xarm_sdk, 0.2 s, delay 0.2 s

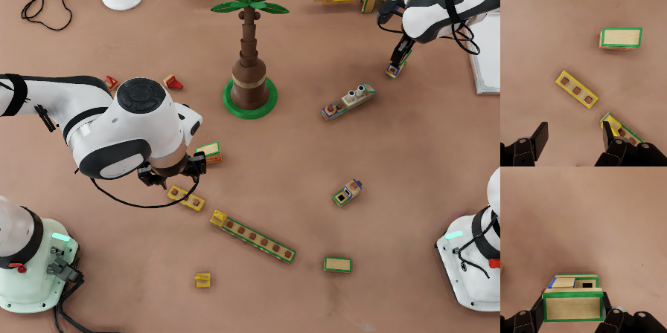R 529 -414 60, 0 0 -100, 80 -60 0, 64. L 111 169 164, 0 -1 -100, 22 -97 1, 65. Camera -236 -6 1048, 40 2 -92, 0 -100 -2
right.set_servo_cartesian([529.1, -413.9, 59.9, 179.9, -0.1, 52.9])
right.set_gripper_position(605)
left.set_servo_cartesian([110.9, 169.4, 164.4, 179.6, 0.3, 12.9])
left.set_gripper_position(616)

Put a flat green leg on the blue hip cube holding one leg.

right.set_servo_cartesian([528.1, -413.9, 51.2, 180.3, 0.2, 53.0])
right.set_gripper_position(223)
left.set_servo_cartesian([110.9, 169.4, 164.3, 179.6, 0.4, 13.0])
left.set_gripper_position(614)
